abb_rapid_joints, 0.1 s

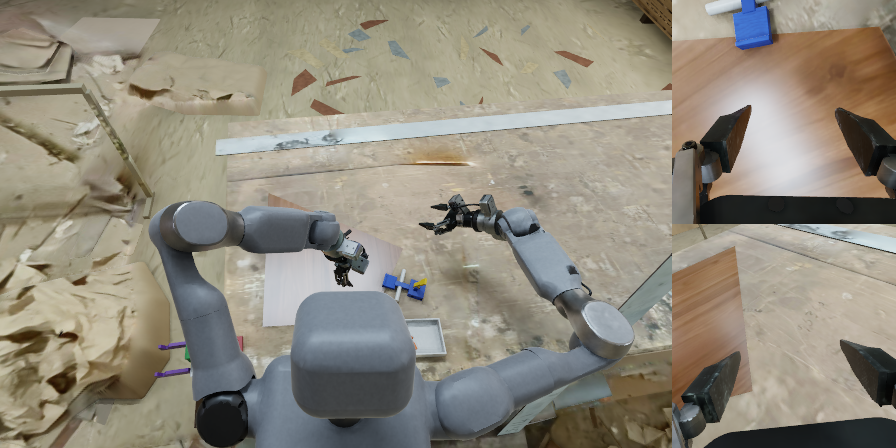R joints 33 20 -75 76 70 -10 -48, 622 -296 148, 49 69 -54, 82 -57 1, 87. L joints 113 76 -74 -103 -67 9 32, 423 -59 89, 4 -38 -92, -87 44 -22, 71. Camera -113 31 1141, 57 -2 -82, 0 -100 2
T_ROB_R: MoveAbsJ [33.4,19.6,-75.3,76.2,70.0,-9.8,-47.8], vmax, fine, tool0;
T_ROB_R: g_MoveTo 86.9;
T_ROB_L: MoveAbsJ [112.8,76.0,-74.3,-102.9,-67.4,9.2,31.8], vmax, fine, tool0;
T_ROB_L: g_MoveTo 71.5;

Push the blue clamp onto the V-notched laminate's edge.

T_ROB_R: g_MoveTo 86.4;
T_ROB_L: MoveAbsJ [117.9,78.9,-77.6,-95.0,-71.1,10.8,36.8], vmax, fine, tool0;
T_ROB_L: g_MoveTo 72.3;
